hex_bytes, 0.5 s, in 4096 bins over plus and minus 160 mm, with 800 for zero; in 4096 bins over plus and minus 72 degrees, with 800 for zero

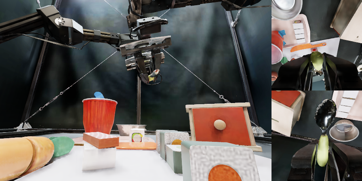R 47 -136 342, 24 90 36, -97 25 1, 18. L 45 -144 381, 18 94 -29, 97 -21 -8, 20. Camera 57, -1 -27 96, 100 -2 0

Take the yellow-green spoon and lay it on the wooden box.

7F77FD7EB7F97FD803FFF80C7FD7FC7F57F97FA39D
